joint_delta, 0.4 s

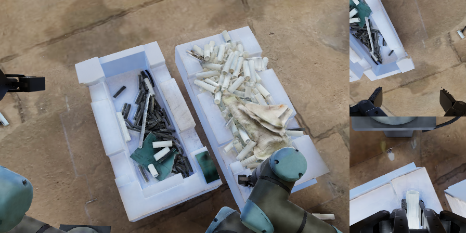R joints 61 -130 156 -117 -90 -27, 220 -252 124, 0 0 -100, 3 100 0, 19. L joints 72 -127 112 -104 -81 -14, 371 344 496, 50 1 -87, 1 100 2, 88. Camera 77 -6 1075, 36 1 -93, 4 -100 0

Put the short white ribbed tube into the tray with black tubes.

R559478394626502488481
